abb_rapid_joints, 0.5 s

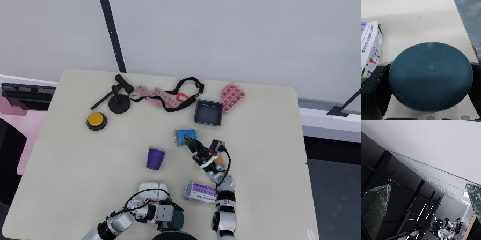R joints -57 -8 -19 58 65 45 57, 414 -27 208, 55 60 58, 49 33 -81, 81. L joints -20 44 -26 -39 -19 39 -59, 163 -5 89, -12 -85 -51, -99 13 1, 65. Camera 37 5 1104, 45 1 -89, 6 -100 2
T_ROB_R: MoveAbsJ [-56.5,-7.6,-19.2,58.3,65.3,44.5,57.1], vmax, fine, tool0;
T_ROB_R: g_MoveTo 80.6;
T_ROB_L: MoveAbsJ [-20.4,44.2,-26.0,-38.9,-18.7,38.7,-59.1], vmax, fine, tool0;
T_ROB_L: g_MoveTo 65.1;

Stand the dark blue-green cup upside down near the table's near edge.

T_ROB_R: MoveAbsJ [-57.9,-8.7,-18.9,61.4,64.7,44.2,59.3], vmax, fine, tool0;
T_ROB_R: g_MoveTo 81.8;
T_ROB_L: MoveAbsJ [-19.9,44.1,-26.8,-37.6,-17.8,36.9,-59.2], vmax, fine, tool0;
T_ROB_L: g_MoveTo 81.4;
